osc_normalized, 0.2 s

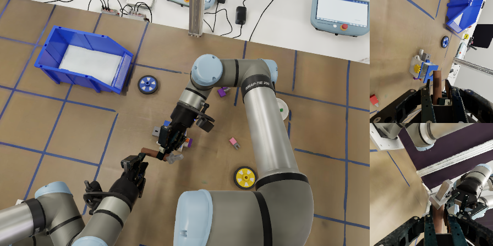R 368 -29 238, -93 27 -24, -12 40 91, 23. L 341 27 241, 78 -7 -62, 61 26 75, 34. Camera 256 -122 972, 30 7 -95, 22 -98 0

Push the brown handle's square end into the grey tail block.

[0.000, 0.000, 0.000, 0.000, 0.000, 0.000, 1.00, -0.004, 0.002, 0.003, 0.000, 0.000, 0.000, 0.22]
